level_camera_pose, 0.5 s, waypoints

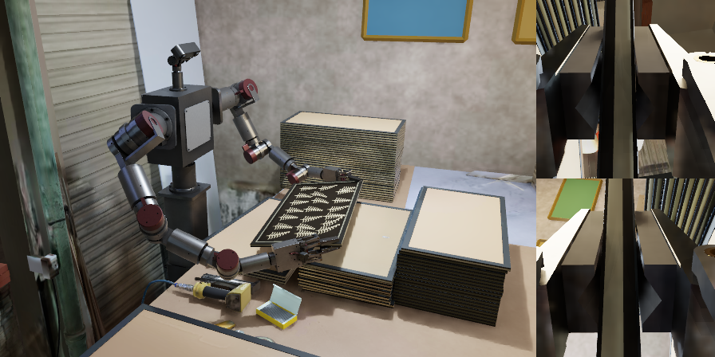R 212 719 1365, 96 -14 24, 15 99 -4, 12. L 385 712 1901, 57 -12 -81, -16 -99 4, 11. Camera 932, 0 34 94, 100 0 0
R553680591596486524515599496012 L596678725557488419484401504011

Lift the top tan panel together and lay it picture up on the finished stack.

R562687589597497523503600501000 L605684722562499421497400498000
